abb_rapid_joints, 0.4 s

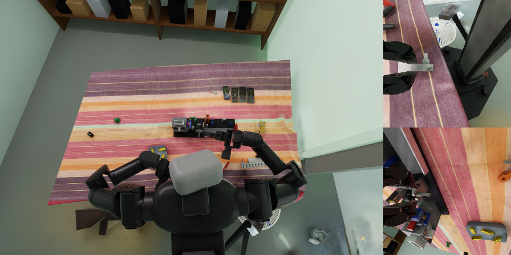R joints -9 -50 28 -109 63 -40 30, 379 -91 106, 32 65 -69, 5 71 70, 22. L joints -20 55 -63 -119 -55 -51 -55, 94 87 31, -31 -34 -89, 28 86 -43, 15. Camera 66 0 1286, 30 0 -96, -5 -100 -2
T_ROB_R: MoveAbsJ [-8.8,-49.9,28.4,-109.5,63.0,-39.9,30.0], vmax, fine, tool0;
T_ROB_R: g_MoveTo 22.3;
T_ROB_L: MoveAbsJ [-19.5,54.8,-63.2,-119.4,-55.2,-50.7,-54.5], vmax, fine, tool0;
T_ROB_L: g_MoveTo 14.7;

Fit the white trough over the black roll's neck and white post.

T_ROB_R: g_MoveTo 22.8;
T_ROB_L: MoveAbsJ [-19.5,55.3,-62.9,-120.5,-54.2,-49.9,-55.4], vmax, fine, tool0;
T_ROB_L: g_MoveTo 0.0;
